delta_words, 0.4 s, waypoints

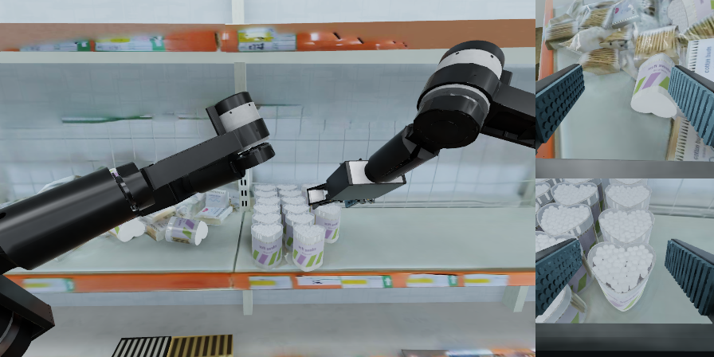R 145 229 539, -10 59 80, 99 1 12, 70. L -312 232 495, -85 42 32, 35 0 94, 71. Base. Camera 318, 0 30 95, 100 0 0

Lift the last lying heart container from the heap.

R right 33 up 27 near 37 tipnear 6 cw 6 tipleft 19 open 3 L right 0 tipaway 0 open 2 B500500500
